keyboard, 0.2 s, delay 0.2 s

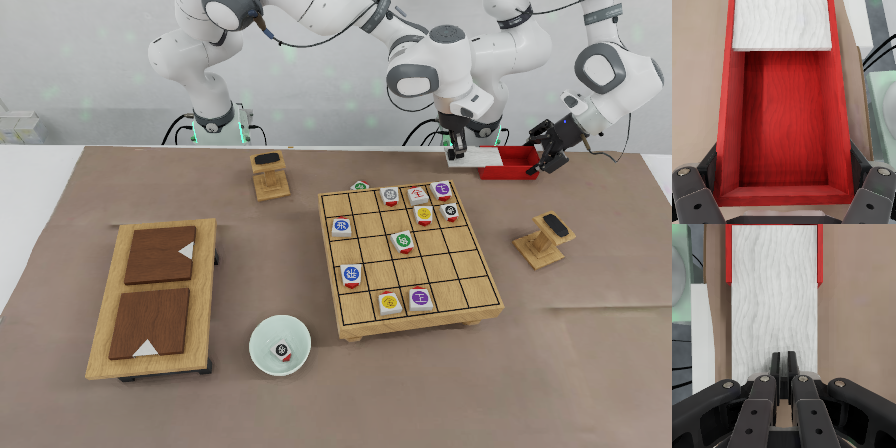R 336 803 818, 32 95 -1, 1 -1 -100, 8. L 525 843 827, -55 84 0, 1 0 100, 81. Camera 873, 1 81 59, 100 -2 0

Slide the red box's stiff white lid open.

R> a1 x1 L> x40
